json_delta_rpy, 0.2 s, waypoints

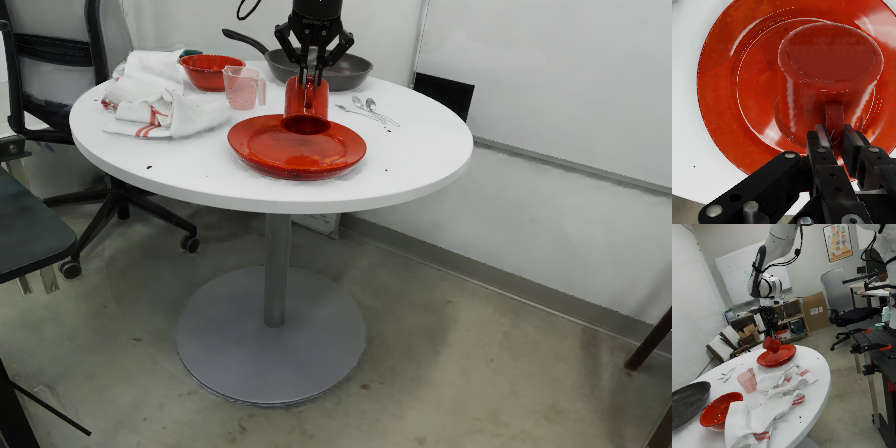R 618 -243 151, 13 15 -98, 70 -71 -2, 13. Camera 27 -766 361, 69 50 -53, 64 -76 10

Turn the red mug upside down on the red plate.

{"arm": {"position": {"x": -18.4, "y": -0.7, "z": -2.9}, "rotation": {"roll": 9.5, "pitch": -10.4, "yaw": -1.3}, "grip": 0.00}}
